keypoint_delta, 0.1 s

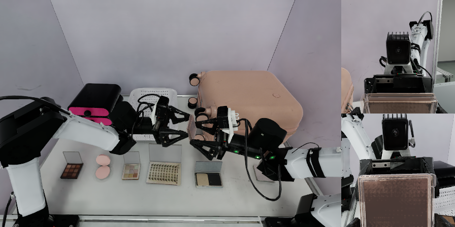R 75 396 353, -96 -11 25, 25 1 97, 68. L 46 370 360, 94 -24 -24, -24 0 -97, 68. Camera 682, 0 67 75, 100 0 0

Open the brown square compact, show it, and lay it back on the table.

R504501506502498491490501485 L500501499502500512496500487
